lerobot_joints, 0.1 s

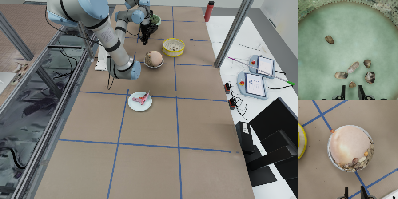R joints 22 -37 107 -119 105 105, 322 8 211, 0 0 -100, -51 -86 0, 27. L joints -32 -66 -108 -138 -111 -72, 261 586 31, 0 0 -100, 8 -100 0, 28. Camera 422 -1139 995, -3 58 -82, 100 6 0
{"right_j1.pos": 22.1, "right_j2.pos": -36.8, "right_j3.pos": 107.1, "right_j4.pos": -118.9, "right_j5.pos": 104.7, "right_j6.pos": 104.8, "right_grip.pos": 31, "left_j1.pos": -31.6, "left_j2.pos": -65.9, "left_j3.pos": -107.9, "left_j4.pos": -138.2, "left_j5.pos": -111.3, "left_j6.pos": -72.0, "left_grip.pos": 31}

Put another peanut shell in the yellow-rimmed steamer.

{"right_j1.pos": 22.1, "right_j2.pos": -36.8, "right_j3.pos": 107.1, "right_j4.pos": -118.9, "right_j5.pos": 104.7, "right_j6.pos": 104.8, "right_grip.pos": 32, "left_j1.pos": -31.3, "left_j2.pos": -66.4, "left_j3.pos": -107.2, "left_j4.pos": -138.6, "left_j5.pos": -111.1, "left_j6.pos": -72.1, "left_grip.pos": 32}
